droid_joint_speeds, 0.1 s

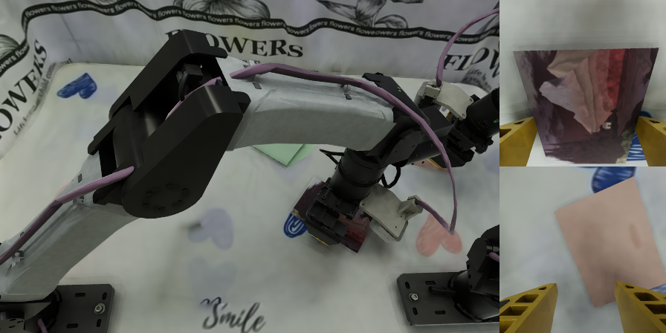R joints -16 83 45 -46 -17 -66, 248 -330 59, 19 25 -95, 78 -62 -1, 52. L joints -72 142 118 -66 -1 55, 149 -142 13, 1 0 -100, -80 60 -1, 88. Camera -97 21 520, 56 -3 -83, -4 -100 1

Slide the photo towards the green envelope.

[0.00, 0.00, 0.00, 0.00, 0.00, 0.00, 0.45, 0.00, 0.01, 0.00, 0.01, 0.00, 0.02, 0.00]
